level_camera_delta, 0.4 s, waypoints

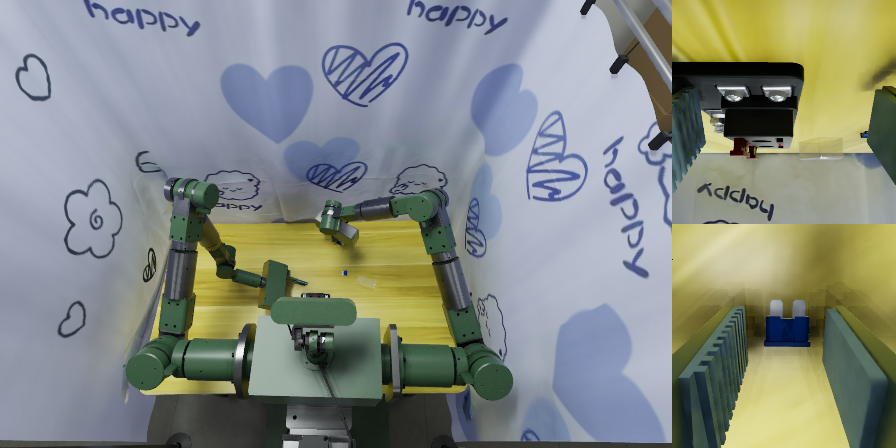R 4 1232 648, 6 99 10, 84 0 -54, 31. L -121 1231 441, 80 60 -2, 3 0 100, 66. Camera 1252, 0 86 50, 100 1 0

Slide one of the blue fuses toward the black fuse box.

R501508500500501500495 L500500500500500500501
